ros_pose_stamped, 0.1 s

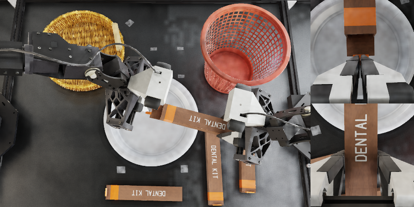R -18 -158 139, 14 52 -84, 97 -24 1, 35. L 26 12 151, -12 -44 -89, -97 26 0, 0. Camera -155 2 803, 28 -1 -96, 0 -100 1
right_pose: {position: {x: -0.0177, y: -0.1581, z: 0.1392}, orientation: {x: -0.755, y: -0.593, z: -0.224, w: 0.166}}
right_gripper: {position: 0.0346}
left_pose: {position: {x: 0.0258, y: 0.0119, z: 0.1505}, orientation: {x: 0.592, y: -0.771, z: 0.143, w: 0.188}}
left_gripper: {position: 0.0000}

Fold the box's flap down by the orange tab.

right_gripper: {position: 0.0000}
left_pose: {position: {x: 0.0249, y: 0.0064, z: 0.1319}, orientation: {x: 0.595, y: -0.771, z: 0.137, w: 0.184}}
